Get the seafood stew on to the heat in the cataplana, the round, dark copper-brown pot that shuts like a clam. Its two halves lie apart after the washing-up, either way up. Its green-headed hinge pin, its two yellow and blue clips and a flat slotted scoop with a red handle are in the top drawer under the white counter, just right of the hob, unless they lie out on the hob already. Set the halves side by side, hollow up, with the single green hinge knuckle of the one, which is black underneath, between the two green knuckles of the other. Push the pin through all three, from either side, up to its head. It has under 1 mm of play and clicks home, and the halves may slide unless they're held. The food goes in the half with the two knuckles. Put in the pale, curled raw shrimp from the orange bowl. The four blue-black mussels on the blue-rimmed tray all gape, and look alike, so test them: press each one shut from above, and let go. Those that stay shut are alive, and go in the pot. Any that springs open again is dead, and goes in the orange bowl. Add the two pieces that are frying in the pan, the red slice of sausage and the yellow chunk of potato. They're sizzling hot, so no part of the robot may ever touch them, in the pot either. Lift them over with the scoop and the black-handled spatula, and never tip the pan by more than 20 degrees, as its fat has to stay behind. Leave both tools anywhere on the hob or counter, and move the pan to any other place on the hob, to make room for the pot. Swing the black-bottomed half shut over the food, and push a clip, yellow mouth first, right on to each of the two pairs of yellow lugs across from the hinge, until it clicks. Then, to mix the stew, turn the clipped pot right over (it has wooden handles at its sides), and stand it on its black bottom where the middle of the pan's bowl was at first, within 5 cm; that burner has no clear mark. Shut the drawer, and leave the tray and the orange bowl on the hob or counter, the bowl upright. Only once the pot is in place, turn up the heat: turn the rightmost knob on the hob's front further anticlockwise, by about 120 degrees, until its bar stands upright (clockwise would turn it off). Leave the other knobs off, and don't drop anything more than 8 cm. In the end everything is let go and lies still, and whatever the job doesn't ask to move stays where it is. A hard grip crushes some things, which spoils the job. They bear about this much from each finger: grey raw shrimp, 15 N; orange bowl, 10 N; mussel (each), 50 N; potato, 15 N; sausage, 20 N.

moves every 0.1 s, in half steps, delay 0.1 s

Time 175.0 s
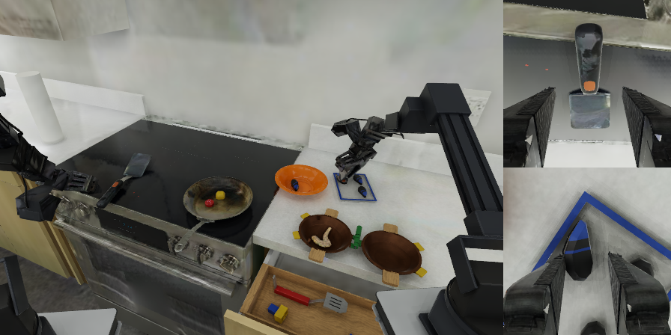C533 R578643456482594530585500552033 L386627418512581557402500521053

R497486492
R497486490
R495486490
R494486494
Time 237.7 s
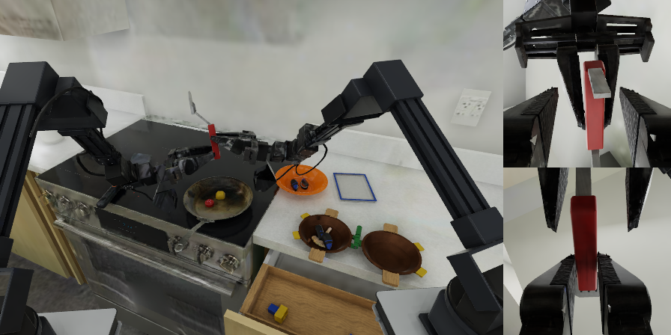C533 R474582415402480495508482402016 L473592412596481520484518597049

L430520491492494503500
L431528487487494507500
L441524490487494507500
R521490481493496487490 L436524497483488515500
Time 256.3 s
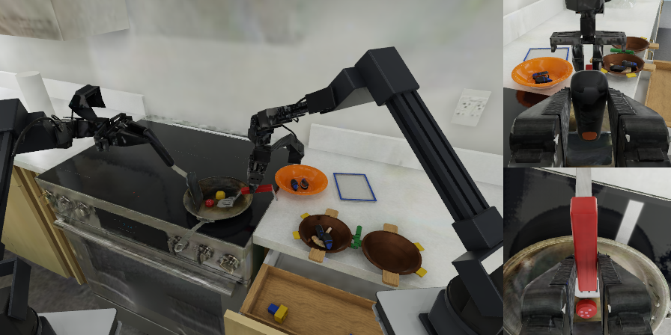C533 R501628418493600501486500401016 L436587423600504491491500400028

L496504498
L496500500
L496498500
hold
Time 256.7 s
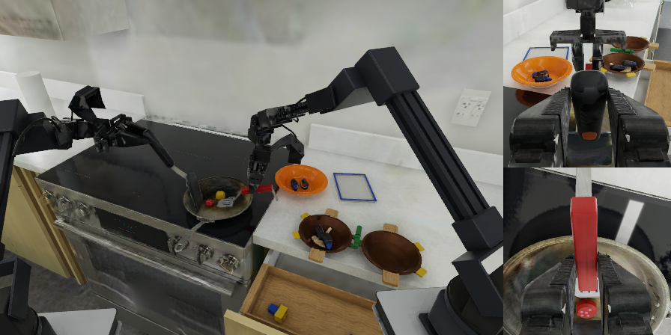C533 R501628418493600501486500401016 L435587423600504492492500400028

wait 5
R500512502
R502522504
R502520504 L502500500
R500510506
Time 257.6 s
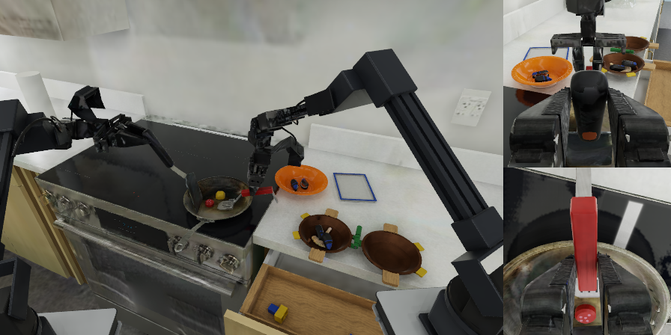C533 R501631417493600500486499401016 L435587422600504492492500400028

R499502508
R497500508
R498500506
R498500504
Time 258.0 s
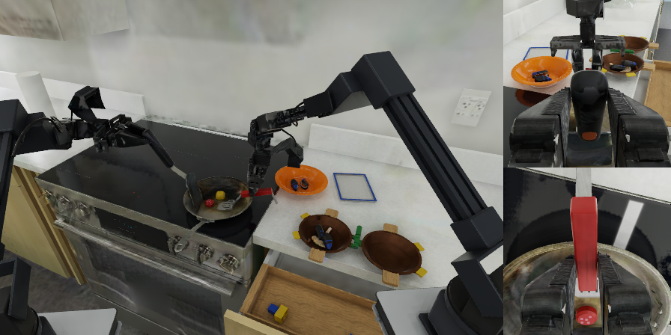C533 R500631418493600501486500401016 L435587422600504492492500400028

R490502505
R481502507
R473504506
R470506504
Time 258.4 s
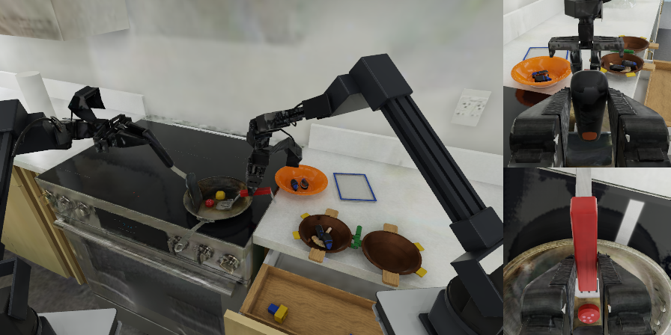C533 R499631419492600501486500401016 L435587422600504492492500400028

R468506502
R468504502
R466504502
R464504501
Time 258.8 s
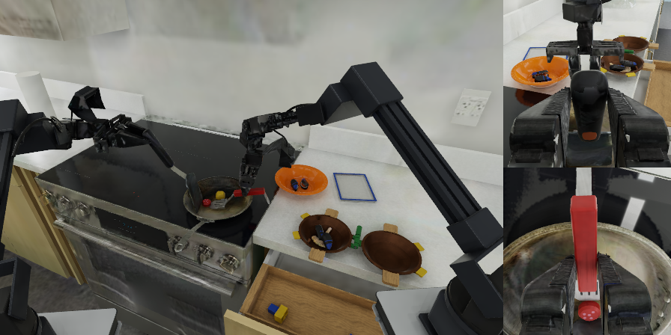C533 R494632420492600501486500401016 L435587422600504492492500400028

R460502501
R458500503
R470500502
R480500501
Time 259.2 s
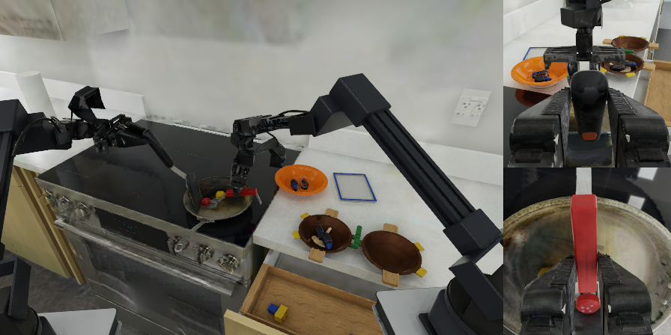C533 R488632420493600501486500401016 L435587422600504492492500400028

R488498501 L500496502
R490500501 L500494502
R496504500501500508490 L494486502
R502508500503500518490 L488476503
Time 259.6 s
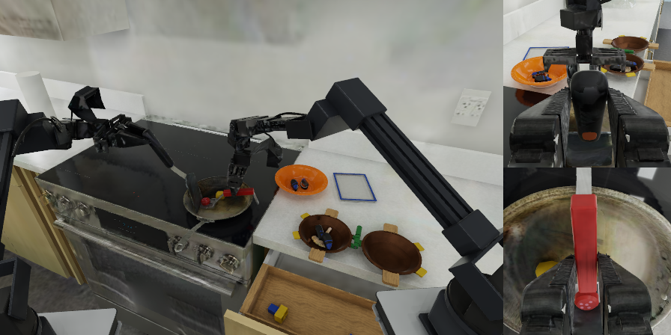C533 R487633420492600501486500401016 L435587422600504491491499400028

R508506501504500526490 L482468505
R512498505506502529490 L475466506
R514494507506502529490 L473466506
R513492509506502529490 L476468504
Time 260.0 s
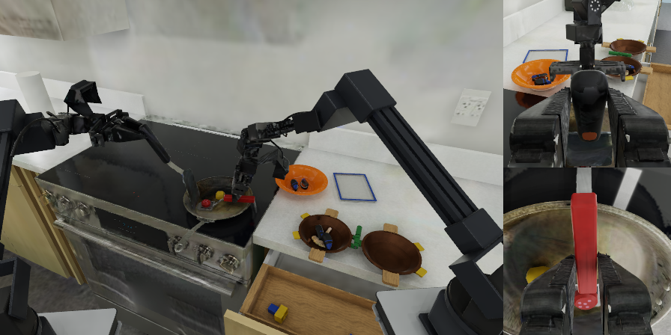C533 R488636419476597502488499401016 L432582423600504491491500400028

R516478507505504520490 L484482503
R517466509503506512490 L492492501
R517458509502504506490 L496496502
R511460511 L496498502
